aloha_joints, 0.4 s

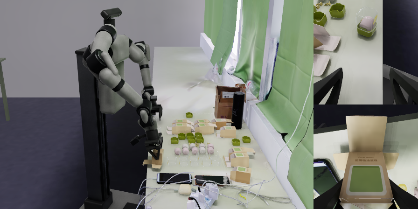R joints -53 64 -86 -95 -89 -28 -19, 392 -291 62, 23 2 -97, -15 99 -1, 48. L joints 40 96 -21 -126 17 -33 -7, 225 148 50, 39 -81 -44, -90 -43 -1, 64. Torso joints 678. Base. Camera 847 -1666 844, -30 89 -34, 95 32 0
[0.695, 1.670, -0.368, -2.193, 0.295, -0.574, -0.129, 0.71, -0.923, 1.117, -1.502, -1.661, -1.552, -0.481, -0.324, 0.53, 0.678, 0.000, 0.000, 0.000]

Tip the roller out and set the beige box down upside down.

[0.695, 1.670, -0.368, -2.193, 0.295, -0.574, -0.129, 0.72, -0.897, 1.098, -1.498, -1.637, -1.564, -0.466, -0.319, 0.48, 0.678, 0.000, 0.000, 0.000]
